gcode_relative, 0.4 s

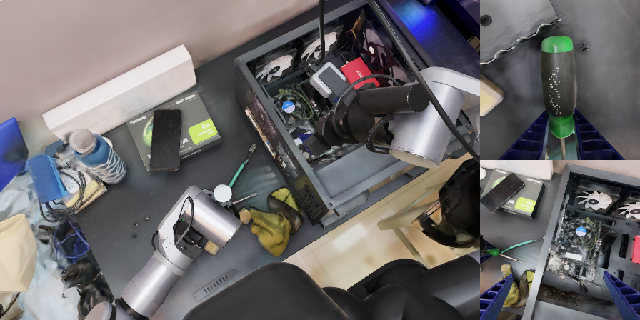R 341 -330 332, 54 13 -83, 24 -97 0, 103. L 347 -71 20, 20 -3 -98, 97 -15 20, 29. Camera 140 -31 1095, 26 -15 -95, -51 -86 0

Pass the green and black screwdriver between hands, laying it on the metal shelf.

T2 G91 G1 X0.7 Y0.6 Z0.1 A0.1 B-0.1 C-0.1 S0.0
